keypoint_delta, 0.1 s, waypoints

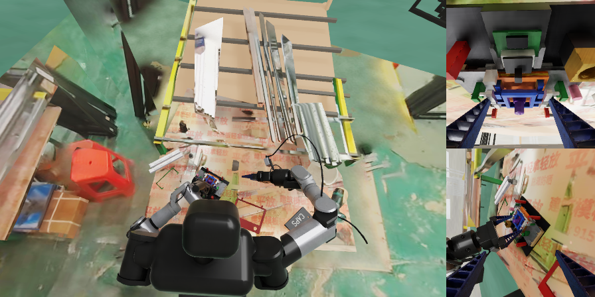R 153 1198 379, -82 52 24, 56 82 13, 103. L -69 1323 383, 24 88 41, -86 -1 51, 86. Camera 1379, 1 91 42, 100 -1 0

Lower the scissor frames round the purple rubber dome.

R500500501498496498502505498 L498501497511500493489500507
